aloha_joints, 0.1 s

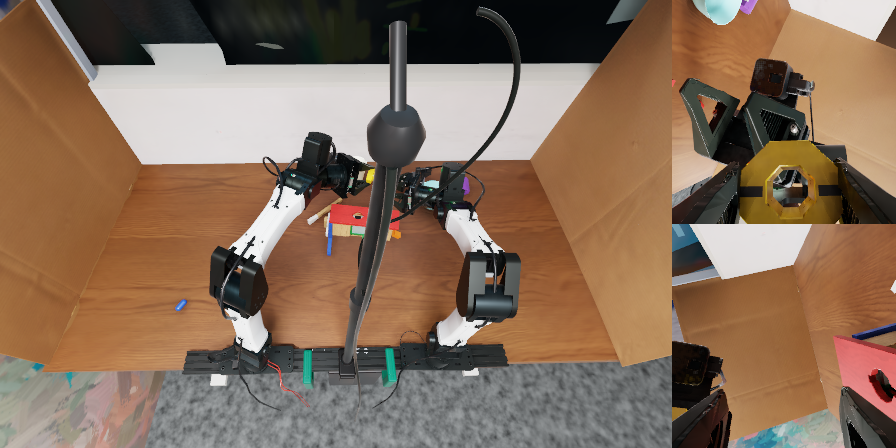R joints -2 91 64 -2 -64 73, 408 -120 266, 42 88 -21, -23 -12 -97, 52. L joints -27 100 96 -25 38 -93, 399 -63 341, 35 -85 -38, 46 -20 87, 40. Camera -184 42 995, 55 -2 -84, -2 -100 1
[-0.470, 1.737, 1.678, -0.443, 0.666, -1.622, 0.44, -0.032, 1.597, 1.119, -0.031, -1.126, 1.274, 0.57]

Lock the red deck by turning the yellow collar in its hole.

[-0.505, 1.750, 1.690, -0.494, 0.484, -1.440, 0.29, -0.037, 1.614, 1.192, -0.195, -1.083, 1.469, 0.57]
